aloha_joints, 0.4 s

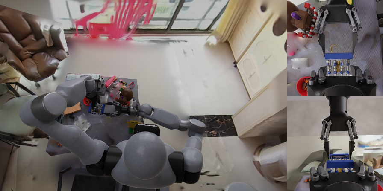R joints -10 72 -49 91 53 2 -24, 377 309 240, 0 100 0, 100 0 -1, 71. L joints 78 62 -22 -111 -61 3 49, 377 344 247, 0 -1 -100, -100 1 0, 61. Camera -130 -1 1291, 52 3 -86, 8 -100 1
[1.357, 1.077, -0.391, -1.931, -1.064, 0.057, 0.856, 0.68, -0.180, 1.261, -0.859, 1.586, 0.923, 0.029, -0.420, 0.79]

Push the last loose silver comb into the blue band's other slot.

[1.361, 1.085, -0.407, -1.938, -1.078, 0.068, 0.853, 0.53, -0.180, 1.261, -0.859, 1.587, 0.923, 0.029, -0.420, 0.61]
